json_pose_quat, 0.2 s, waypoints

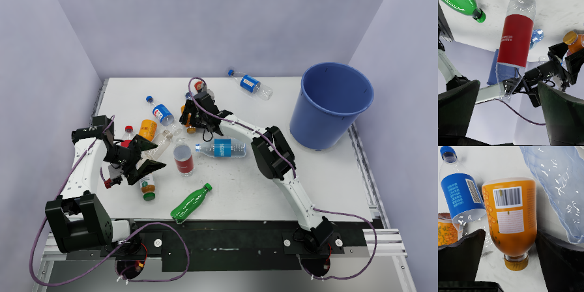R 494 135 37, 63 50 -59, 17 -84 -52, 73. L 242 213 180, 13 -62 -77, 90 41 -17, 85. Camera -174 15 951, 51 0 -86, -1 -100 0
{"right": {"position": [0.494, 0.135, 0.037], "rotation": [0.286, -0.892, 0.019, -0.348], "gripper": 0.073}, "left": {"position": [0.242, 0.213, 0.180], "rotation": [0.232, 0.485, 0.806, -0.248], "gripper": 0.085}}

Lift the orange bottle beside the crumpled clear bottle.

{"right": {"position": [0.496, 0.133, 0.033], "rotation": [0.286, -0.888, -0.006, -0.361]}, "left": {"gripper": 0.086}}
